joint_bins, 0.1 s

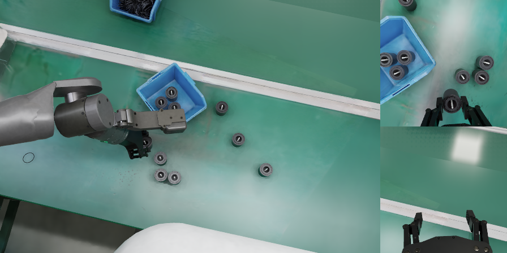R joints -7 18 22 -115 -10 54 48, 460 -339 206, 77 19 -60, 26 -96 3, 72. L joints -85 68 120 -125 -60 47 -7, 278 181 94, 9 -26 -96, -94 -35 0, 30. Camera 126 45 903, 25 5 -97, 21 -98 0

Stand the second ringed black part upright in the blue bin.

128 128 128 128 128 128 128 255 127 124 124 134 121 130 129 83
